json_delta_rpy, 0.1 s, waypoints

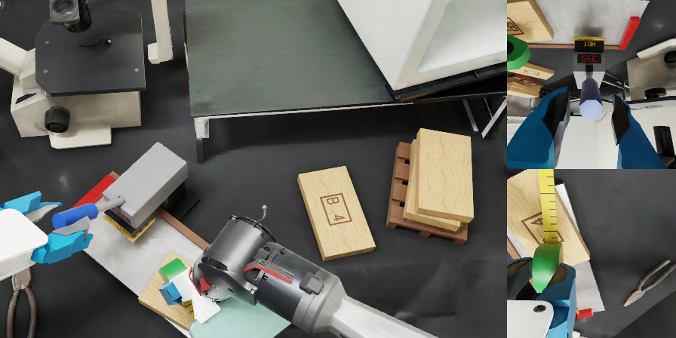R 285 21 133, 20 22 -96, -52 85 8, 31. L 376 166 205, 54 -52 -67, 70 72 0, 40. Camera 3 5 918, 50 -12 -85, -15 -99 6

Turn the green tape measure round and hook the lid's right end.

{"right": {"position": {"x": 9.2, "y": 0.7, "z": 10.3}, "rotation": {"roll": -2.8, "pitch": -4.2, "yaw": 12.5}, "grip": 0.23}, "left": {"position": {"x": -0.1, "y": 0.3, "z": -0.1}, "rotation": {"roll": 0.6, "pitch": 0.5, "yaw": -0.1}, "grip": 0.33}}
